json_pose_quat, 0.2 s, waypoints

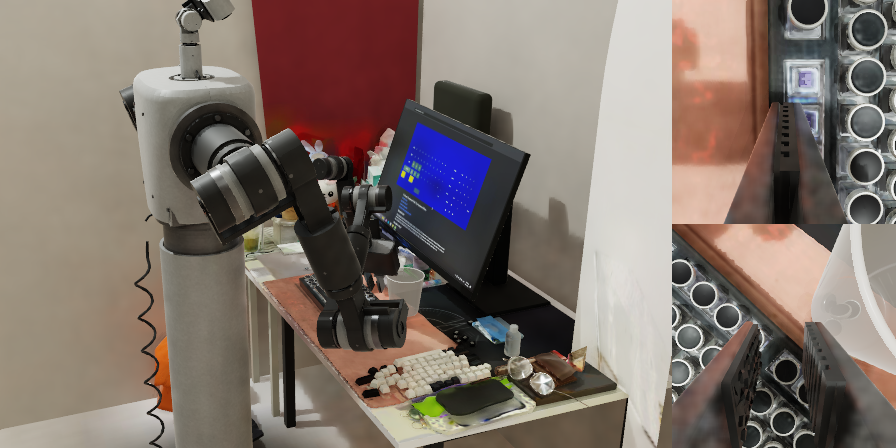R 423 22 76, 36 24 -90, 66 -75 6, 20. L 430 152 47, 0 -35 -94, -100 3 -1, 0. Camera -336 -1593 884, 35 87 -34, 93 -38 0
{"right": {"position": [0.423, 0.022, 0.076], "rotation": [0.050, -0.909, -0.351, -0.218], "gripper": 0.020}, "left": {"position": [0.430, 0.152, 0.047], "rotation": [0.126, 0.684, -0.707, 0.128], "gripper": 0.000}}

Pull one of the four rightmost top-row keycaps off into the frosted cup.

{"right": {"position": [0.422, 0.016, 0.061]}}
